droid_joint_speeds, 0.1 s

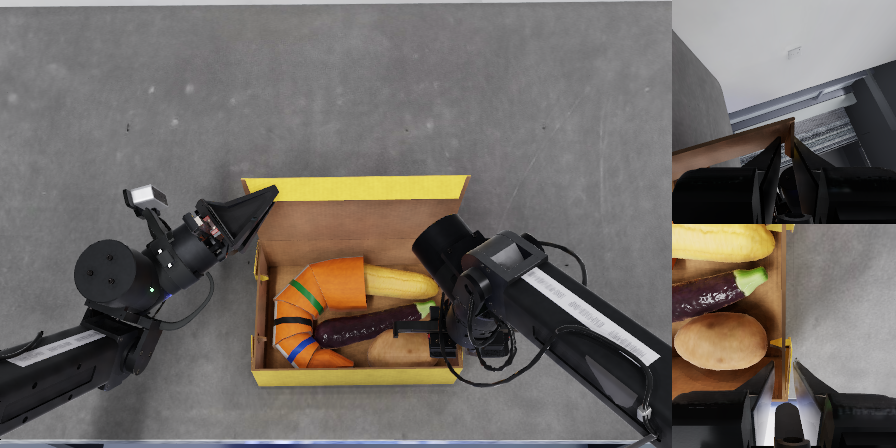R joints 34 90 63 -64 0 33, 211 -156 72, -1 0 -100, 2 -100 0, 15. L joints -21 86 29 72 34 -81, 332 70 238, 56 -80 19, -33 -1 94, 9. Camera -15 -15 848, 46 2 -89, 2 -100 -1

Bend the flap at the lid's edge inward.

[0.01, -0.10, 0.25, -0.30, 0.03, 0.04, 0.85, 0.01, 0.01, 0.00, 0.02, 0.00, 0.00, 0.85]
